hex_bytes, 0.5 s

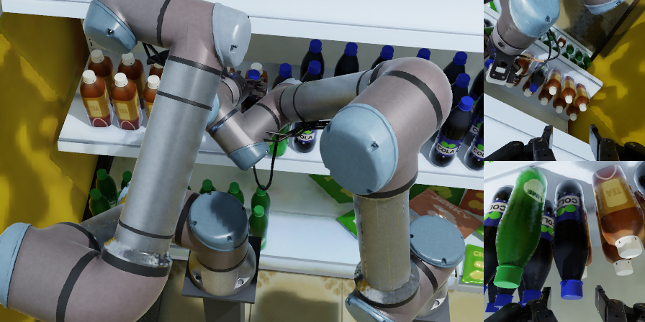R 17 1063 982, 33 56 76, -92 0 40, 54. L -190 755 846, -22 88 43, -89 0 -47, 45. Camera 1792, 0 82 57, 100 0 0

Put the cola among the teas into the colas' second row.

7F78098E78008008006D78008008008008008007AB
